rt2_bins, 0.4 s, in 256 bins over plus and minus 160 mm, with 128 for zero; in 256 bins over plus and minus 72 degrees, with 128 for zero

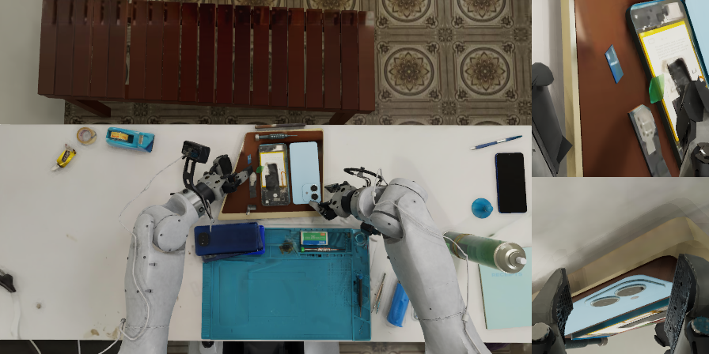R 519 -153 28, 6 44 -89, -80 56 22, 58. L 602 64 52, 60 -63 -50, -28 -74 61, 67. Camera 525 -7 862, 6 0 -100, 1 -100 0

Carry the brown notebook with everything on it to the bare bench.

0 128 128 130 128 128 128 134 128 127 130 128 128 128 117
